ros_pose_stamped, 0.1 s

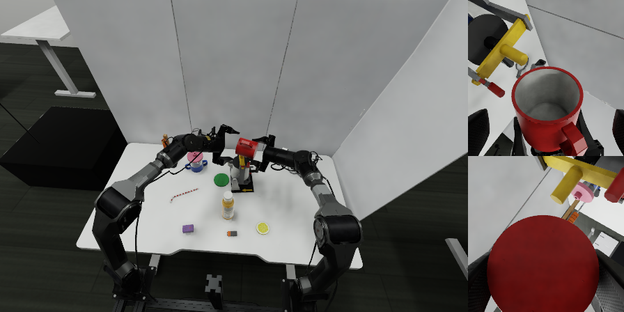R 450 -97 293, 53 75 -40, -77 22 -60, 72. L 440 -12 322, 52 -66 -54, 59 -18 79, 99. Camera -116 -43 938, 63 3 -77, 8 -100 3
right_pose: {position: {x: 0.4502, y: -0.0969, z: 0.2929}, orientation: {x: -0.620, y: 0.564, z: 0.067, w: 0.541}}
right_gripper: {position: 0.0718}
left_pose: {position: {x: 0.4397, y: -0.0124, z: 0.3225}, orientation: {x: 0.764, y: 0.433, z: 0.071, w: 0.474}}
left_gripper: {position: 0.0994}

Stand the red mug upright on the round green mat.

right_pose: {position: {x: 0.4501, y: -0.0970, z: 0.2954}, orientation: {x: -0.620, y: 0.561, z: 0.064, w: 0.545}}
right_gripper: {position: 0.0559}
left_pose: {position: {x: 0.4398, y: -0.0124, z: 0.3226}, orientation: {x: 0.764, y: 0.433, z: 0.071, w: 0.474}}
left_gripper: {position: 0.1001}
